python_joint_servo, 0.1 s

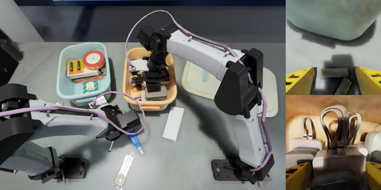R joints 40 136 124 -68 -9 -57, 368 5 93, 3 23 -97, 99 14 6, 82. L joints -61 100 40 -33 -47 -95, 219 195 24, 63 38 -68, 53 -85 1, 67. Camera -8 23 608, 49 1 -87, 1 -100 0
right.servo_j([0.699, 2.366, 2.164, -1.190, -0.162, -1.001])
right.gripper.move(0.082)
left.servo_j([-1.064, 1.752, 0.704, -0.572, -0.823, -1.652])
left.gripper.move(0.067)

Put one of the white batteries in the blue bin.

right.servo_j([0.702, 2.367, 2.158, -1.173, -0.168, -1.005])
right.gripper.move(0.083)
left.servo_j([-1.060, 1.776, 0.693, -0.538, -0.794, -1.657])
left.gripper.move(0.062)
